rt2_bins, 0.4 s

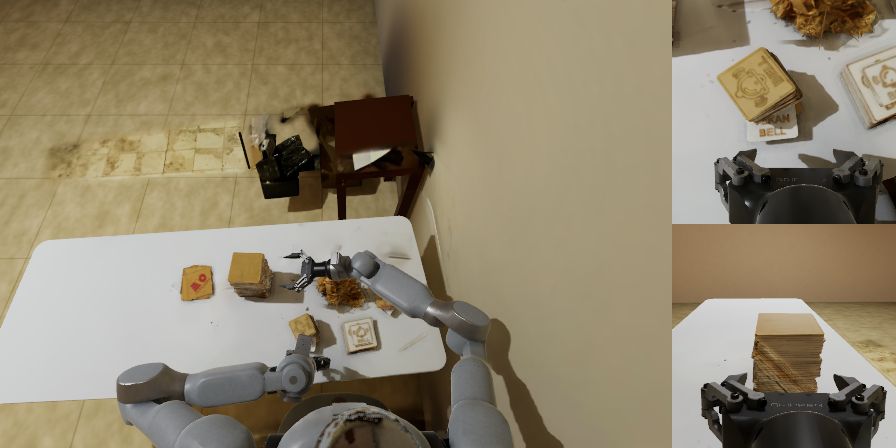R 518 205 131, 9 95 -31, 100 -9 0, 101. L 253 102 64, 30 -8 -95, -21 -98 2, 92. Camera 75 38 1274, 48 -2 -88, -2 -100 1

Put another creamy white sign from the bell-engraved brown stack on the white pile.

0 128 128 128 128 128 128 0 127 139 122 131 134 140 25
